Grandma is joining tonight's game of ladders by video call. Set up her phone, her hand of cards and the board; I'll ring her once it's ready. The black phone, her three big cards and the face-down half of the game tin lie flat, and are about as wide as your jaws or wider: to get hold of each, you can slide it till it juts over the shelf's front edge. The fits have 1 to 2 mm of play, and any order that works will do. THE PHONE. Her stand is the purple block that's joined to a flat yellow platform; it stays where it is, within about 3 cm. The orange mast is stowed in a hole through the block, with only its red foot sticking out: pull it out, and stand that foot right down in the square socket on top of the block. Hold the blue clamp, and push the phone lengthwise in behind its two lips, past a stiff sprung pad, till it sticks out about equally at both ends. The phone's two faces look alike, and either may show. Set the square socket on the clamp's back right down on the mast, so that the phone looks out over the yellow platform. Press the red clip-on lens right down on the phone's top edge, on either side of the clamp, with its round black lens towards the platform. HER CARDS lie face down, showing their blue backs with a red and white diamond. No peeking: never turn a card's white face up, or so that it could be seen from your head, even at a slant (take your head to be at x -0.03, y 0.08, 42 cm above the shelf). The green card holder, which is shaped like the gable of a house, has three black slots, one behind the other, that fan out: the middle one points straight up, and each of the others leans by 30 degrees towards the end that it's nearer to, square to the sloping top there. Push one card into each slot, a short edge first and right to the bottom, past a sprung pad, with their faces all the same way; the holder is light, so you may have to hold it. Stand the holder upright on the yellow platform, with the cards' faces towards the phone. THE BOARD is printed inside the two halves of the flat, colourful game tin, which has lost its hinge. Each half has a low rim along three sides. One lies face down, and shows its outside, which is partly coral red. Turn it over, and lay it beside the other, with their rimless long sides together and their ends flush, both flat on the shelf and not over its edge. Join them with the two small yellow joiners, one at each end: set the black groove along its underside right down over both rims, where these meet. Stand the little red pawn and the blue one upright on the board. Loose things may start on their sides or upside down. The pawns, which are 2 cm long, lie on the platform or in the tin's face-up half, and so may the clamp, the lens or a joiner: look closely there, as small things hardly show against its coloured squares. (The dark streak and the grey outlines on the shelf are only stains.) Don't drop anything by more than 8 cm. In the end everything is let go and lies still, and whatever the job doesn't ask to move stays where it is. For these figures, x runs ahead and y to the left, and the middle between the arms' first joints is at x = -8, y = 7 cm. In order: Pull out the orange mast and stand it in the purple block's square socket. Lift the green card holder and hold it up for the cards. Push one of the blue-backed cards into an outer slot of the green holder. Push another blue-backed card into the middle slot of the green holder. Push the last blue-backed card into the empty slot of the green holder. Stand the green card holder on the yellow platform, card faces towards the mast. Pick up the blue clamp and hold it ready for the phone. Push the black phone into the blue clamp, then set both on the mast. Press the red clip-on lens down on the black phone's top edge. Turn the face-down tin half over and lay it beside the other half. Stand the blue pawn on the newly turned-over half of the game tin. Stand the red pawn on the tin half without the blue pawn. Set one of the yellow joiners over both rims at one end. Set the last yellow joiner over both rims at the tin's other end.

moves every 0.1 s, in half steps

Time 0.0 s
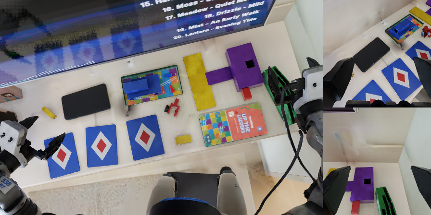C578 R555659300478532592597501523082e574667226 L417663266542558569587494452082e421657205

R487524486495500498460
R477548471490498498460
R463562459486496497472
R475534472492496497491
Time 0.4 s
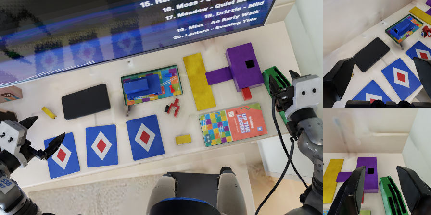C578 R552667296478538590597502523041e572671223 L417663266542558569587494452082e421657205

R474538474494496496500
R478552473492498497500
R472568469490498498500
R473570472491498495500
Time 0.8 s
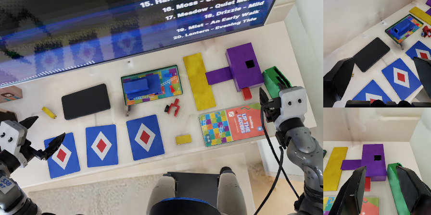C578 R548677290477544587597503524040e571676218 L417663266542558569587494452082e421657205

R476572475493498494500
R478568479496498495500
R484546487
R485536489499496498500
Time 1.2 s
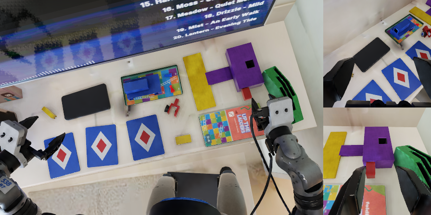C578 R545688287479547585597502524040e569680212 L417663266542558569587494452082e421657205

R485534491
R486536488497498497500
R487530490
R490526491
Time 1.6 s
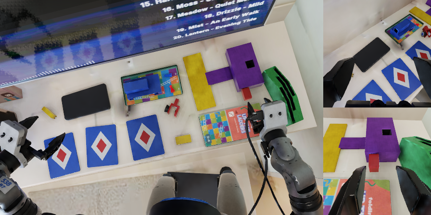C578 R544694286479549585597501524040e568681209 L417663266542558569587494452082e421657205

R491522493
R491518493497498499500
R492518492
R494518492
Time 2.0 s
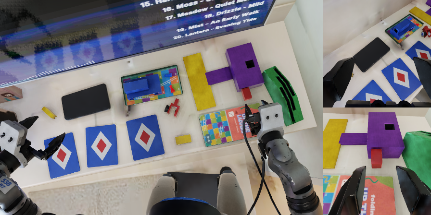C578 R543697285479550584597501524040e567682208 L417663266542558569587494452082e421657205

R494520492
R494512496
R495506498
R497502497
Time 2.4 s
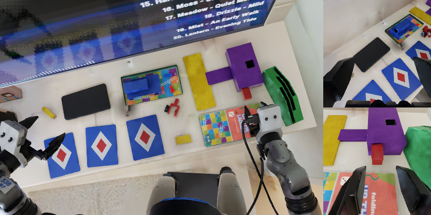C578 R543698284479550584597501524040e567682207 L417663266542558569587494452082e421657205

R497502497
R495502498
R497502497
R497502497
hold
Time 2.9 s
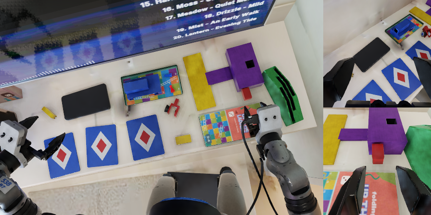C578 R543699284479550584597501524040e567682207 L417663266542558569587494452082e421657205

hold
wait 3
R494510516498500501500
R487516531
R488520533
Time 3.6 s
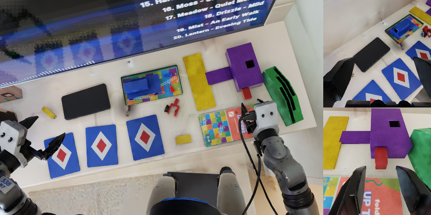C578 R541699286478550584597501525040e566683209 L417663266542558569587494452082e421657205

R494522526
R495520524
R497514523
R498512520
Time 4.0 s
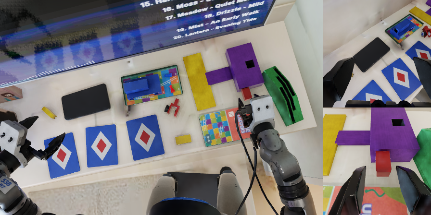C578 R540703291478551583597501525040e564684213 L417663266542558569587494452082e421657205

R499510518
R496510517
R495508515
R496506517
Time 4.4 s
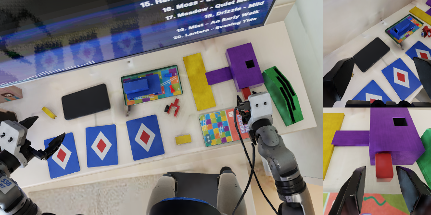C578 R539705293478551583597501525040e563684215 L417663266542558569587494452082e421657205

R498504512
R499502507498500501460
R500498504498500501460
R499498503500500500474
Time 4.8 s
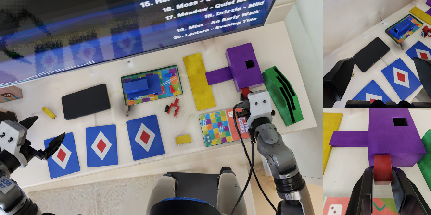C578 R539705294479551583597501525020e563684216 L417663266542558569587494452082e421657205

R499498503501498502481
R499498503501498502481
R498498501501500502481
hold
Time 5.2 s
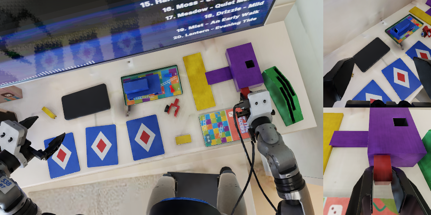C578 R539705294478551583597501525020e563684216 L417663266542558569587494452082e421657205

hold
hold
hold
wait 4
R505500481
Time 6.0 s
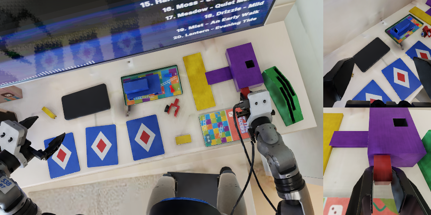C578 R539705294478551583597501525020e563684216 L417663266542558569587494452082e421657205

R511500459
R513498444
R514498442
R515498444 Le499484487
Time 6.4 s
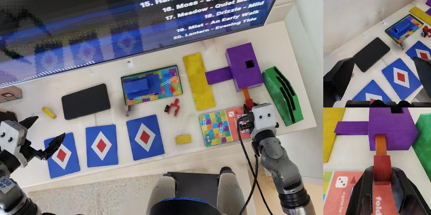C578 R541705285478551583597502524020e565684206 L417664266542559569588494452082e421657205

R515496444 Le498482486
R515496444 L503492503
R517496443 L504486505506502500500
R510496463 L500496500
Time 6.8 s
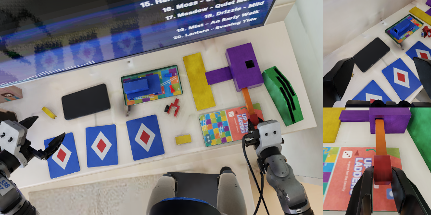C578 R543705275478551583597503524020e567681196 L417663266542558569587494451082e421656203

R505494487
R496466484512500503490 L516514491503492477460
R492444466522500510490 L532528484508484451460e509548466
R470424500542502521490 L552538484508482436466e516570467
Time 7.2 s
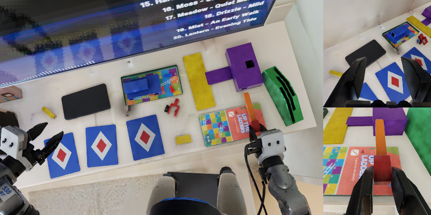C578 R543700271476544587597505524020e565680190 L420667265546548574588481457044e422662201

R449416548556502529490 L564534492506486437485
R440426584557502528490 L579534512501492441495
R440448588548502525490 L592542526494498444500
R444466600536502519490 L607546542487506449500
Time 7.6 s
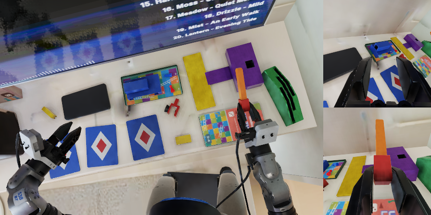C578 R534686283473510596596514525020e558687196 L430670267553528580581455462035e426674202

R447478607528500514490 L612548548484510452500
R466500569511500506490 L620544547481516460500
R483516527 L623540546480520467500
R493518499 L630528541481524475500e550530557
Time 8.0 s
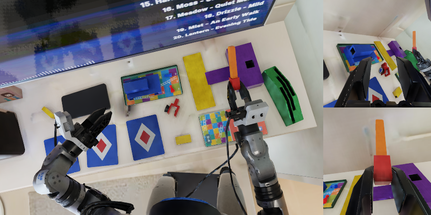C578 R528682297474496597595518526020e552691209 L451677279564517575562432462035e438686217

R495508498 L633518537484528478500
R495508498 L638508535487530479500
R493506499 L638504535488530481500
R495506498 L639506530487532486500
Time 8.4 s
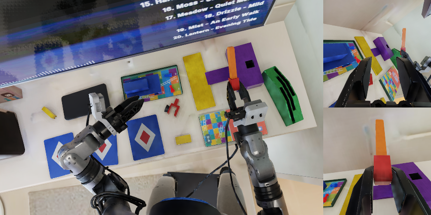C578 R528683297474497597595518526020e552691209 L472678286575512565547421460035e447689227

R497504497 L640504532487534490500e535494542
L638502533490534496500e522482543
L641500531490536498500
L645496530493538499500
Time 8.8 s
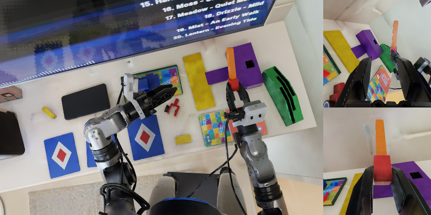C578 R527683297474497596595517526020e552691209 L494677293586512550537417457035e453686236

L642502529491538504500
L640504528492538508500
L637506527492538508500
L592510513494526507500
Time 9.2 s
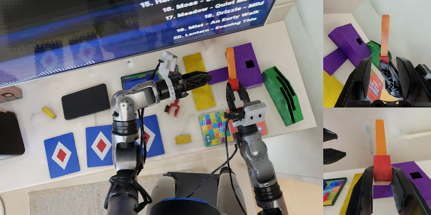C578 R527683297474497596595517526020e552691209 L515676300594515531529416454035e461676247

L546516500496514506500
L518508492501506502500
L516496491504506500500
L517492493504506500500
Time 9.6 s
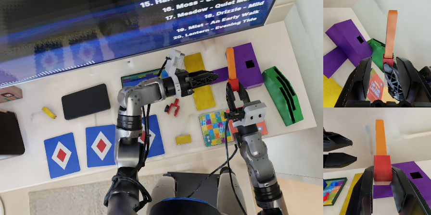C578 R527683297474497596595517526020e552691209 L517679300594517529529415456035e462674249

L516492491504506500500
L512492493
L507492497
L506494498
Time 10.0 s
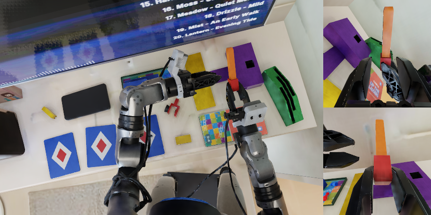C578 R527683297474497596595517526020e552691209 L519678299595517527529416454035e463674249

L504496498
L502496499
L502496499
hold
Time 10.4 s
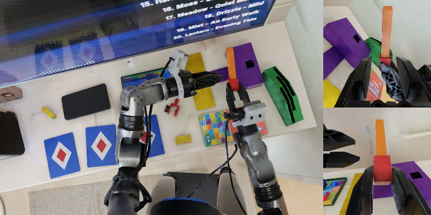C578 R527683297474497596595517526020e552691209 L519678299595517527528416454035e463674249

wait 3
L515498509
L528496514502502499500
L527502512
L522516510
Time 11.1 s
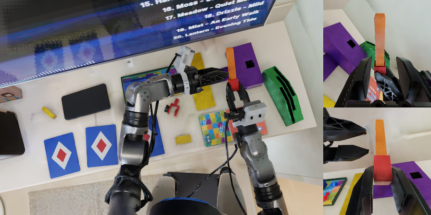C578 R527683297474497596595517526020e552691209 L523676301595515526526416452035e465671251

L518516507
L520512507
L516512506
L516512506
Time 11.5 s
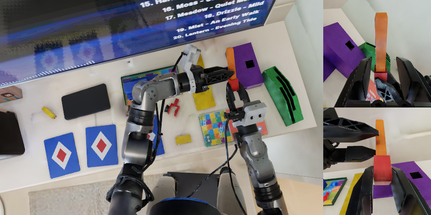C578 R527683297474497596595517526020e552691209 L527677302595515526526416453035e468670252

L511510506
L510510504
L510510504
L508510503502500504465
